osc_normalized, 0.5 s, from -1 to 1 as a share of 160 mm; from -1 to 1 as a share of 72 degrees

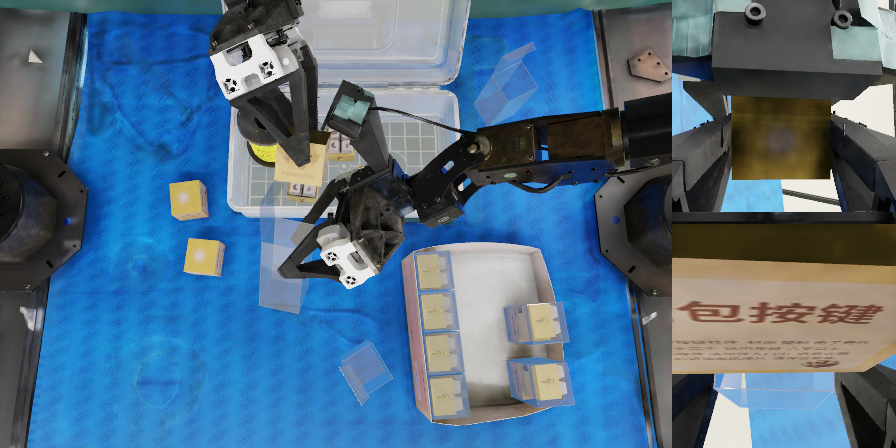R -65 48 192, -32 81 -48, 70 -14 -70, 51. L 24 40 281, -76 -39 -52, -60 9 80, 39. Camera -138 10 678, 20 0 -98, 1 -100 0

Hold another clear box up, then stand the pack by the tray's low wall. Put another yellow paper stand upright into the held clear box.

[0.002, 0.004, 0.004, 0.000, 0.000, 0.000, -0.27, -0.224, 0.125, -0.055, 0.011, 0.006, -0.009, 0.11]
